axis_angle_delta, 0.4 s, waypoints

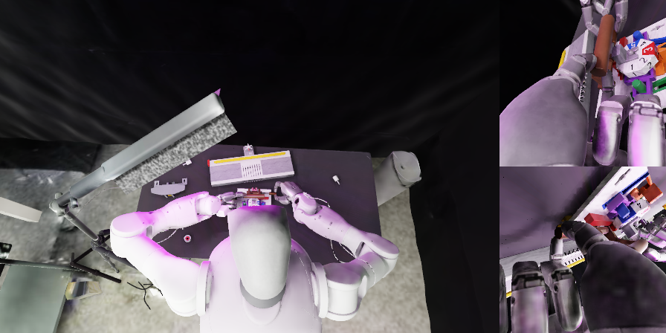R 424 -83 31, 10 47 -88, -99 12 -4, 11, tips -40 -86 194, -41 -104 195, -26 -79 97, -5 -80 91, 14 -85 82. L 393 62 90, 20 -98 -5, -1 5 -100, 17, tips -40 88 191, -40 116 192, -22 83 95, -3 85 90, 15 90 78. Camera 7 29 1301, 40 1 -91, 1 -100 -1

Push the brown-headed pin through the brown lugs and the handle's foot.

right position: 0.0 0.8 0.0; rotation: 0.69 0.02 0.72 0.3; gripper: 0.0; thumb: 0.0 0.0 0.0; index: 0.0 0.0 0.0; ring: 0.0 0.0 0.0
left position: 0.0 0.0 0.0; rotation: 0.12 0.91 0.40 0.1; gripper: 0.0; thumb: 0.0 0.0 0.0; index: 0.0 0.0 0.0; middle: 0.0 0.0 0.0
